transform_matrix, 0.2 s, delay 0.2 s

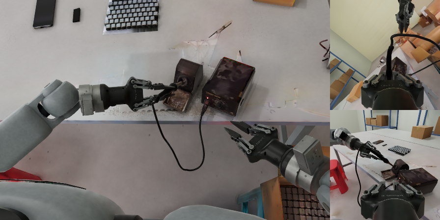R 314 -287 167, 63 63 -46, 70 -71 0, 21. L 428 -132 145, 21 -96 -20, -70 0 -72, 19. Camera 8 -219 856, 45 13 -88, 6 -99 -11
right matrix: 0.321 0.705 0.633 0.314 0.324 -0.709 0.626 -0.287 0.890 0.004 -0.456 0.167; gripper: 0.021
left matrix: -0.684 -0.698 0.212 0.428 -0.291 -0.005 -0.957 -0.132 0.669 -0.716 -0.200 0.145; gripper: 0.019

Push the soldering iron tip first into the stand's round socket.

right matrix: 0.321 0.705 0.632 0.314 0.324 -0.709 0.626 -0.287 0.890 0.004 -0.456 0.167; gripper: 0.022
left matrix: -0.686 -0.697 0.211 0.433 -0.291 -0.004 -0.957 -0.134 0.667 -0.717 -0.200 0.141; gripper: 0.000
